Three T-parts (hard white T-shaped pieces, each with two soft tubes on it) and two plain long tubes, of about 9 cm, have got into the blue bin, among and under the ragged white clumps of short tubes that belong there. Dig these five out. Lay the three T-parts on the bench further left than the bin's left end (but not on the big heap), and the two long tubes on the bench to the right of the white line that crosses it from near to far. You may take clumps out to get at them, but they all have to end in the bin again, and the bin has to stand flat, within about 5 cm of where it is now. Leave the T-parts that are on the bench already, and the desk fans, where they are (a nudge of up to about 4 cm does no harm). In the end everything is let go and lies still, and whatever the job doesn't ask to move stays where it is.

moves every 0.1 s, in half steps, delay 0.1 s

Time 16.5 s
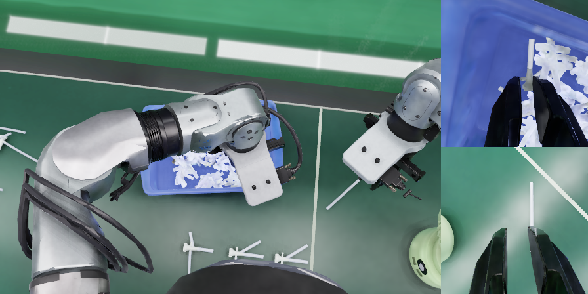C576 R554655275482587455439526575016e566597255 L510670285506599486406501466011e466608273

L486518500
L486518500
L486518500
L486518500
L488504500505498503490
L490488501510498503490
L490480503519498503490
L497474505526500500490
L501476504536500499490
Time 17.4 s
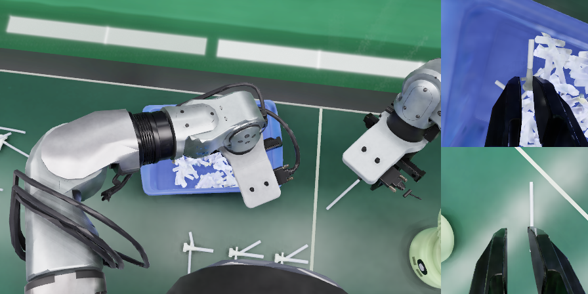C576 R554655275482587455439526575016e566597255 L509667286506600494407503465011e464606273

L501478504544500498490
L501476504548502497490
L501476506550502495490
L501474508550500495490
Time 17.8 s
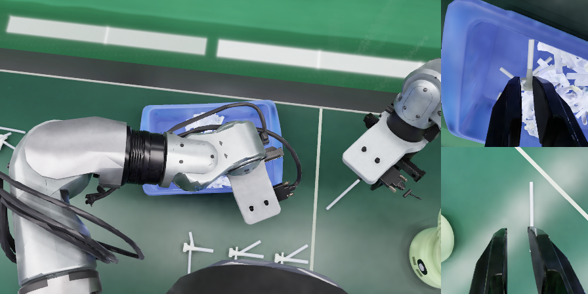C576 R554655275482587455439526575016e566597255 L509663286507598519407513467011e462604273

L501474508549500493490
L501468508542500494490e506504501
L501464504532502495490e506498501
L503460504524502497490
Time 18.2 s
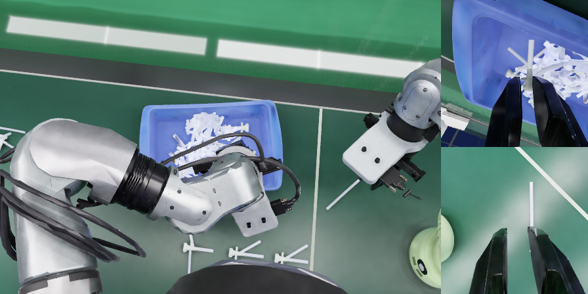C576 R554655275482587455439526575016e566597255 L509657287510590542407524471010e463603274

L502462502518502497490
L502476500510502499490
L502490500
hold
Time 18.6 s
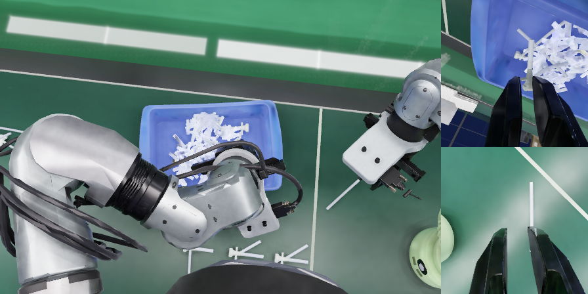C576 R554655275482587455439526575016e566597255 L509653288510587548407526473010e463601274

hold
hold
L494494501494502501490
L486486500484502502490
R488494504504510499500 L476480500468500503490
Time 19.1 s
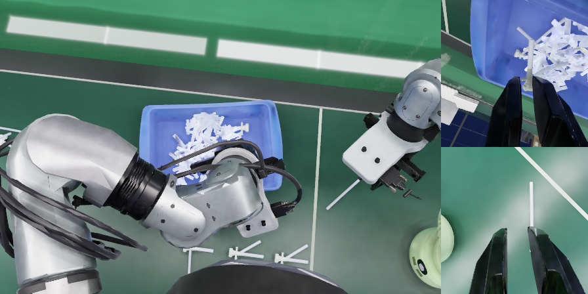C576 R554655275482587455439526575016e567596255 L507651288509588546407524472010e461600273

R477486509506518499500 L475478496460502502490
R448478516510534497500 L465482497466502501490
R426478521512546496500e492436497 L461486496474504500491
R403488528516562496500e482438501 L427494501478504499491
